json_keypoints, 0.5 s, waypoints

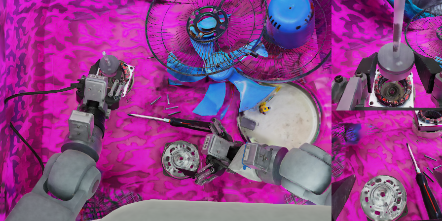R 235 -1 113, 20 76 -61, 97 -26 0, 100. L 408 170 154, 87 -13 -47, -15 -99 0, 47. Camera 110 33 1202, 19 1 -98, 4 -100 0
{"right": {"points": [211.1, -93.1, 186.7, 177.4, 14.1, 113.3, 293.4, -16.8, 113.1]}, "left": {"points": [303.9, 185.0, 211.3, 403.6, 136.8, 154.1, 413.3, 202.8, 154.4]}}

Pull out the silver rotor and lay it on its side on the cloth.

{"right": {"points": [210.7, -93.0, 186.6, 176.7, 14.4, 113.3, 293.9, -17.1, 113.0]}, "left": {"points": [283.0, 178.3, 232.8, 374.9, 139.6, 161.1, 365.6, 187.6, 142.3]}}
